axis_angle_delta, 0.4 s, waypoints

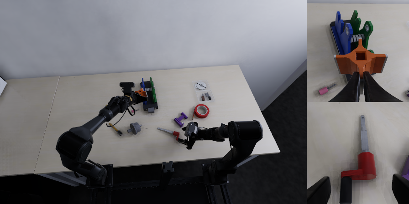R 205 -149 45, 26 67 -69, 93 -38 -1, 74. L 379 100 207, 66 -34 -67, -21 -94 26, 5. Camera -173 20 1005, 54 0 -84, -2 -100 -1

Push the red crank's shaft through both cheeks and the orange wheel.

right position: 0.7 2.6 -2.3; rotation: -0.63 0.78 0.04 0.7; gripper: 7.5
left position: 0.0 0.0 0.0; rotation: 0.01 0.92 -0.40 0.1; gripper: 0.0
